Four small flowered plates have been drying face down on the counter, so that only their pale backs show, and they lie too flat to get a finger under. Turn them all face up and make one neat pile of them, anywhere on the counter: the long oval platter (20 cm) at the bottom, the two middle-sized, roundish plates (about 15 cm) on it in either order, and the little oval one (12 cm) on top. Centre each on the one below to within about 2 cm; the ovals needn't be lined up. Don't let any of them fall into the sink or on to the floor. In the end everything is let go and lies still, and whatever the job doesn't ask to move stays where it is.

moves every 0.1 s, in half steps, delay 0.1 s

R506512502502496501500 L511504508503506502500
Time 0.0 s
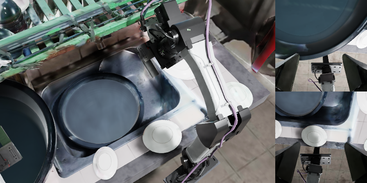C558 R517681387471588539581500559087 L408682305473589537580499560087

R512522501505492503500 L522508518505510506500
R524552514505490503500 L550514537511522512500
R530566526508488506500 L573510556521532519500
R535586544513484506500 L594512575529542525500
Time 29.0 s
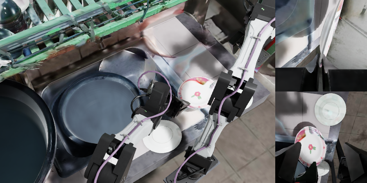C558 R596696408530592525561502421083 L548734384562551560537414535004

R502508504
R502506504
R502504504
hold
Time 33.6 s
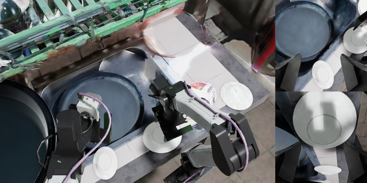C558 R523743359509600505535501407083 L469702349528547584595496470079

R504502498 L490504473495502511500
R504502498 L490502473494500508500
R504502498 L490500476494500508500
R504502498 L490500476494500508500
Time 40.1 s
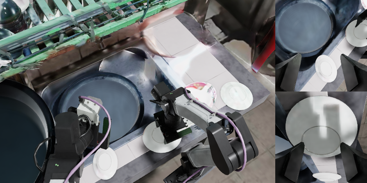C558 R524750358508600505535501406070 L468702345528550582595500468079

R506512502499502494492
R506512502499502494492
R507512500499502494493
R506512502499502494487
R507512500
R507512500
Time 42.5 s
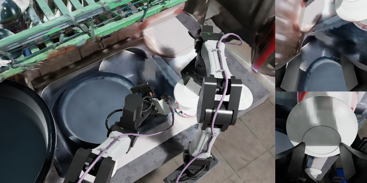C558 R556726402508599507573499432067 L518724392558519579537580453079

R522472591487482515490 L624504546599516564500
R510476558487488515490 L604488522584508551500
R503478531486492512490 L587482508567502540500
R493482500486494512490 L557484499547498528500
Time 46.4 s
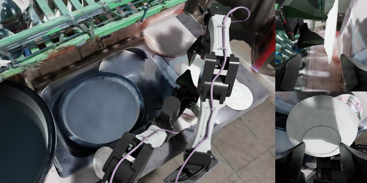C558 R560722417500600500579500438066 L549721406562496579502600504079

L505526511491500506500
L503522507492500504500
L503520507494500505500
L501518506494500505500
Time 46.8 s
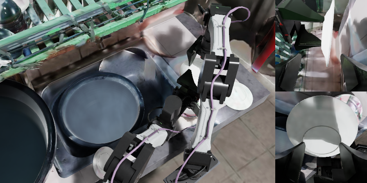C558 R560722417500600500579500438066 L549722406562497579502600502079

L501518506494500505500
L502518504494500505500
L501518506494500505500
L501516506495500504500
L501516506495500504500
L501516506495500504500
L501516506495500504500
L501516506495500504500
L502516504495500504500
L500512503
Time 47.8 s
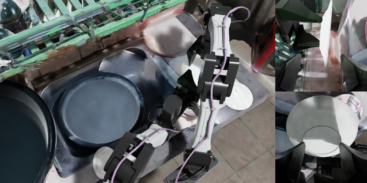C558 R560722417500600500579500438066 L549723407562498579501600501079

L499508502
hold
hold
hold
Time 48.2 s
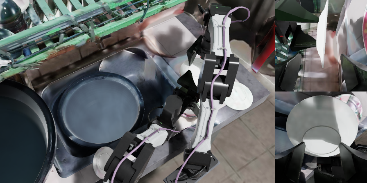C558 R560722417500600500579500438066 L549724407562500579500600500079

L499500502499500502484
L502498501499500502484
L500496503500500500460
L502494501500500500460
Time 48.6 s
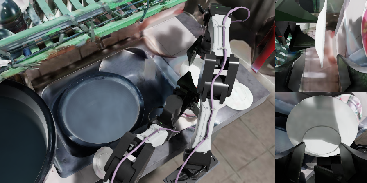C558 R560722417500600500579500438066 L550724407562501579500600499058

L500494500500500500460
L500498500500500500470
L500496500500500500480
L500496500500500500492
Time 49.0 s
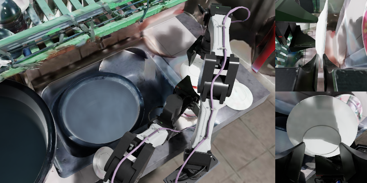C558 R560722417500600500579500438067 L550724407562501579499600500008

L500500500500500500493
R499498502501500498484 L500494500
R500498500501500498487 L500472500506500495500
R500498500501500498492 L500458500510500492500
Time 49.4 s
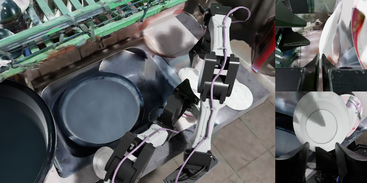C558 R560722417500600500578500438046 L550729407561507579496600495005

L500452500511500491497
L500450500511500491497
L500450500511500491497
R498500499500500500540 L500450500511500491497
R500500500500500500540 L500450500514500490497
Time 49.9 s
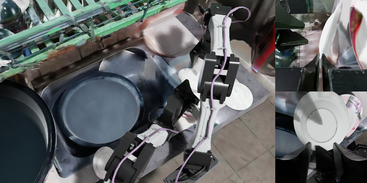C558 R560722417500600500578500438050 L549730407561508579495600494005

R500500500500500500524 L500448500514500490497
L500450500514500490497
L500450500512500489497
L500450500514500490497
L500450500514500490497
R500492500504502498500 L500450500514500490497
R503484500505502496500 L500450500514500490497
R521466490511504491500 L497436500512500486497
R540448481518508485500 L494422501510500482497
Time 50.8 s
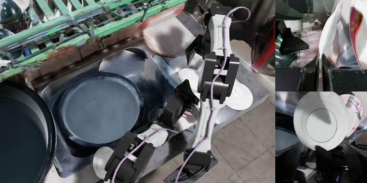C558 R560722417500600500578500438082 L550730407561507579496600495005

R573426468527514480500 L490404503496500468497
R607416458532518471500 L485384504487500452497
R635414460533524467505 L482366505467502425497
R644420472532524464505 L482350505450502404497
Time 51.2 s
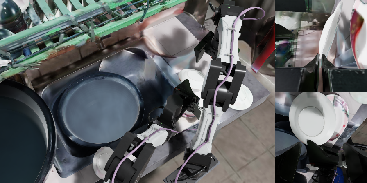C558 R572710410508599512572502431083 L550728407561506579510598485005

R632430485526522467500 L478356507431504383497
R622432497523520467500 L481374506418504369497
R595436508522514472500 L487400498404508365497
R573448507517512475500 L495424489397510364497
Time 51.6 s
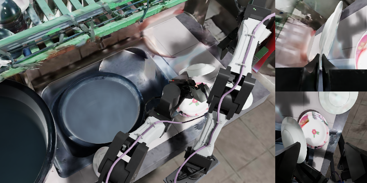C558 R588702407520596519564502423086 L547717409559501580553574460005

R547474506509506484500 L504438481390512364497
R530486506505504486500 L510438475387510365497
R523494506502502490500 L513432470383506367497
R521498505501502491500 L513426468382504369497
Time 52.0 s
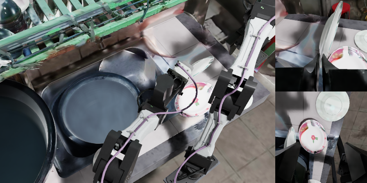C558 R593697407525594523562502421086 L546719409559508580580502440005

R520498507501502491500 L514428456379498376497
R520498507501502491500 L513434446372496383497
R520498507501502491500 L515450433372490401497
R520498507501502491500 L518458425373486413497
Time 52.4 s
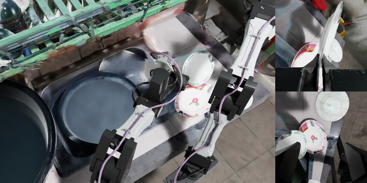C558 R594697407526594523562502421086 L547720405561522576565431468005

R520496507501502491500 L517480424391484433497
R520498509504502491500 L517498424405482448497
R520498509504502491500 L511518435430486468497
R520500507501502491500 L511542439448492481497
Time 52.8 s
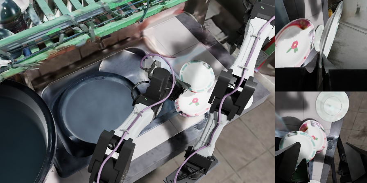C558 R594697407526594523562502421086 L548726397561543567540411521005

R518500505501502491500 L513542450466498489497
R518500505501502491500 L511538464479500492497
R518500505501502491500 L507522476487502494497
R518500505500502493500 L504518483491502496497
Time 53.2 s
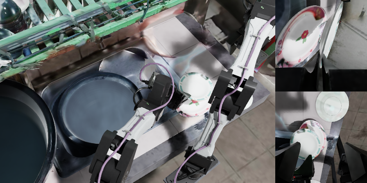C558 R594697407526594523562502421086 L549733393560550563538413532005

R518500505500502493500 L505512486492502494497
R515500506502502494500 L505510486493502495497
R515500506502502494500 L505510486493502495497
R515500506502502494500 L505510486493502495497
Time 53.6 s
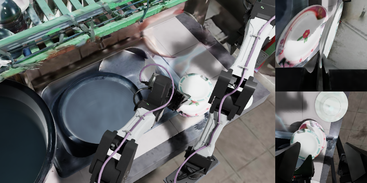C558 R594697407527594522562501421086 L549734392560550562538414533005

R515500506502502494500 L505510486493502495497
R515500506502502494500 L505510486493502495497
R514500508502502494500 L505510486493502495497
R514500508 L505510486493502495497
R511500508 L505506489493502495497
R510500510 L506500492498504496497
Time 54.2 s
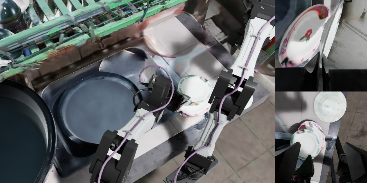C558 R595697407528594522561500421086 L549736392559552562538414535005

R509500509 L507496493
R509500509 L507496493
R509500509 L507496493
R509500509 L507496493
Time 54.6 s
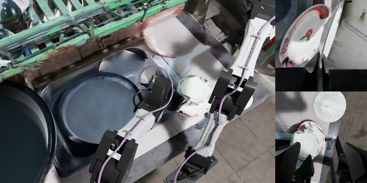C558 R595697407528593522561500421086 L549736392560551562537414535005

R509500509 L507496493
R508500510 L507496493
R508500510 L507496493
R506502509 L506496495
R505502506 L503498495
R505502506 L502498497
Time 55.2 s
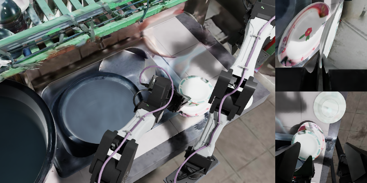C558 R595697407529593522561500421086 L549735391561551561537414535005

R504502505
R504502505
R504502505
R504502505
R503502507
R504502505
R504502505
R502502504
R502502504
R502502504
R502502504
R505522503498496503500 L507500497
R507542500495490507500 L512502494
R516592499487484515500 L520512489
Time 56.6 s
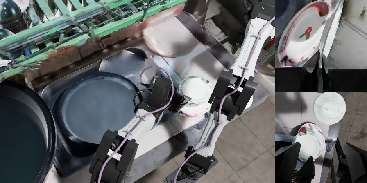C558 R596697408529593523561500421086 L550736390562551560537414535005

R519628501482480522500 L523522484
R524652504483474527500 L516532491
R525664506484470530500 L507542500
R521660505486468527500 L498548510500492500497
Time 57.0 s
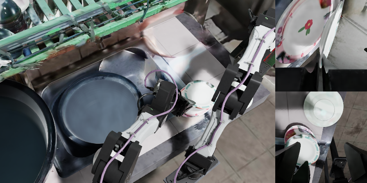C558 R602716405520597512567495426086 L554737387564550558537414534005

R517650507490470525500 L491556516499492502497
R506622509496474519500 L488558514498492503497
R500602510499480516500 L489550512498492503497
R493570510502486511500 L489536512498492503514
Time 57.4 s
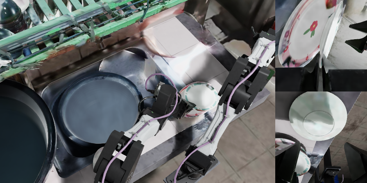C558 R606739404510599505575496434086 L555742387564550558537413534005

R490550508503492510500 L490524515500492503513
R485532504503496510500 L490516515500492503524
R483522500502498511500 L488516511497492505514
R483502503503500507500 L482516505495492507509
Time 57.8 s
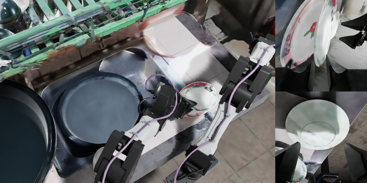C558 R608745405510599507578497437086 L555742387565547560535412532030

R487486505505502503500 L477514498495492507500
R485486504504502505500 L465502488495492507500
R485486504504500505500 L456484479497492505500
R485486504504500505500 L443440473503494502500
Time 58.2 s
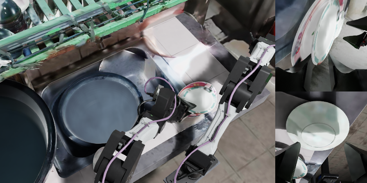C558 R608745405510599507578497437086 L553746384564550558536414535030

R484486506505500506500 L436410465507494500500
R484486506505500506500 L426396470520500507508
R485486507507500505500 L418398474532506513508
R487486505505500503500 L414422486554518535513
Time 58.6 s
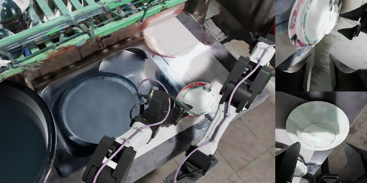C558 R608745405510599507578497437086 L545730378565545562535411528038

R487486505505500503500 L411448494571526552508
R485486504504500505500 L413468505588532574513
R483488503504500505500 L410480510600536587509
R484486506505500506500 L409480515609534598514
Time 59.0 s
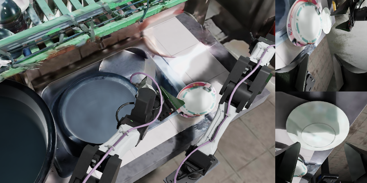C558 R608745405510599507578497437086 L536723377564537567555416494051

R484486506505500506500 L407474518613534604509
R484486506505500506500 L406470522614528609514
R485486504504500505500 L406464527617524611509
R485486504505500503500 L408468526608518607512
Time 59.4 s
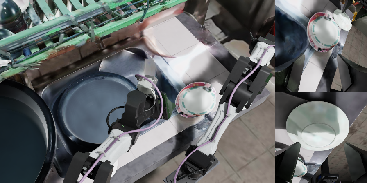C558 R608745405510599507578497437086 L525720378563528573577463448068

R487486505505500503500 L411470526598510600507
R484486506505500506500 L424474525577502581507
R484486506505500506500 L435476523560498564500
R484486506505500506500 L449480520539494542500
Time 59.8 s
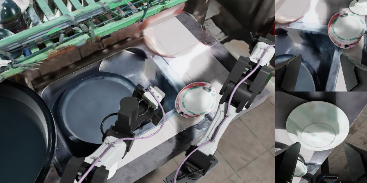C558 R608745405510599507578497437086 L517718379562519576573522435079

R485486504504500505500 L457486516522490528500
R485486504505500503500 L462492512512490518500
R487486505505500503500 L466496510505488513500
R484486506505500506500 L467500509503488510500
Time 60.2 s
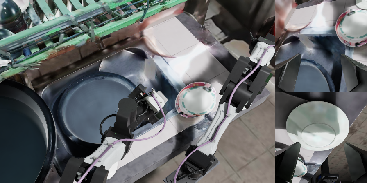C558 R608745405510599507578497437086 L515716381562516577568538438080

R484486506505500506500 L468500507501488508500
R484486506504500505500 L468502507500488507500
R485486504504500505500 L468504507499488509500
R485486504505500503500 L467504506497488508500
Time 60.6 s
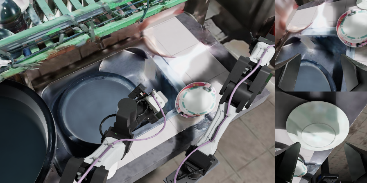C558 R608745405510599507578497437086 L515715381562515577568540438080

R485486507507500505500 L467504506497488508500
R485488507505500506500 L468504507497488508500
R485486504504500505500 L468504507497488508500
R485486504504500505500 L468504507497488508500
R485486504504500505500 L468504507497488508500
R485488504507502507500 L468504507497488508500
R483490503509502509500 L471506504497488508500
R485502504509502509500 L479510502495492507500
R484512501508502510500 L488514499495494504500
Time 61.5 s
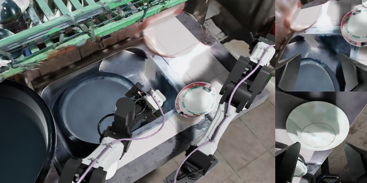C558 R608745405510599508577497437086 L512713382558515580570542442080

R483522500506500509500 L494518498495496504500
R481526499506500509500 L494518498495498504500
R482532502504500508500 L495516497495498504500
R482534502504500508500 L498518496493498503500
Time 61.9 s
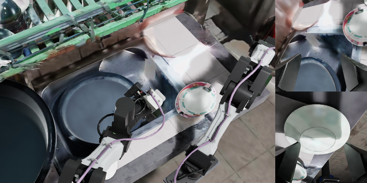C558 R608748405510599509577498436086 L511713382557515580570542442080

R483534503504500508500 L498518496493498503500
R482538502503500510500 L498516496494500501500
R481534499500500510500 L498516496
R483532496499500509500 L498516496
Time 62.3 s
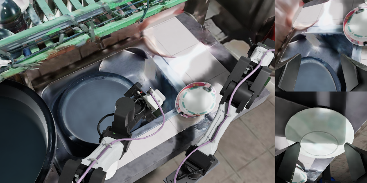C558 R608750406509599512577501437086 L511714382557515581570542442080

R485530494497500508496 L498516496
R485530494497500508500 L498514496
R485530494497500508500 L498514496
R486530492497500508500 L500514497
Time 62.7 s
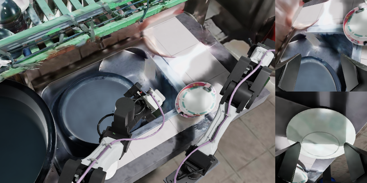C558 R608750406508599513577502437084 L511714382557516581570542442080

R487528494498500506500 L501512496
R487528494498500506500 L501512496
R487528494498500506493 L501512496
R486528492497500508493 L502512497
R487528494495500507494 L502510497
R487530491495500507500 L502510497
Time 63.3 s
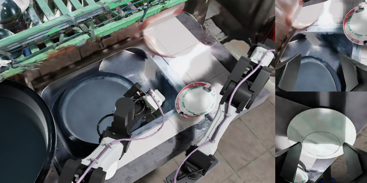C558 R607750407508599513577502437079 L511714382557516581570542442080

R489530492495500507500 L502510497
R489530492495502507500 L501510498
R489530492495502507492 L502510497
R489530492495500507492 L502510497
R490530490494500505494 L502510497
R488532489494500505500 L501510498
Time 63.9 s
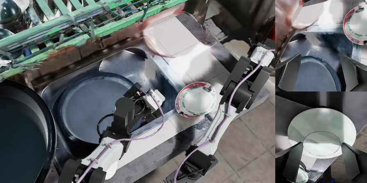C558 R607750407508599514577503437074 L511714382557516581570542442080

R488532489494502505500 L502510497
R488532489494502505500 L501510498
R488532489494500505491 L501510498
R488532489494500505492 L502510497
R488530489494500505493 L501510498
R488532489494502505500 L501510498
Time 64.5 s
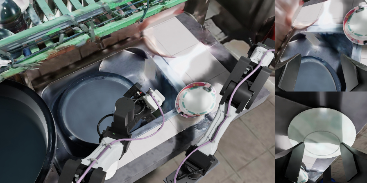C558 R607750407508599514577503437069 L511714382557516581570542442080

R488532489494502505500 L501508498
R488532489494500505500 L501508498
R488532489494500505490 L501508498
R488532489494500505490 L501508498
R488532489494500505490 L501508498
R488532489494502505490 L501508498
